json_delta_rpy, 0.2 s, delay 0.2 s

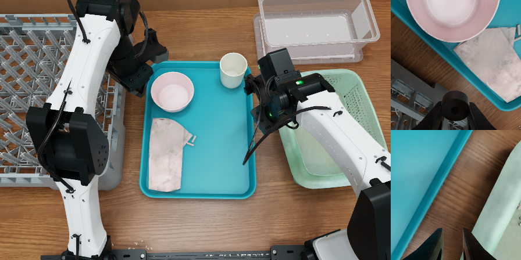R 327 -158 117, 24 0 -97, 47 -88 12, 16. L 392 158 158, -13 -11 -99, -70 -70 17, 21. Camera 9 19 868, 36 1 -93, -2 -100 -1

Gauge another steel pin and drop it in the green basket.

{"right": {"position": {"x": -10.2, "y": 53.1, "z": -24.6}, "rotation": {"roll": -0.8, "pitch": 4.9, "yaw": 11.0}, "grip": 0.19}, "left": {"grip": 0.00}}
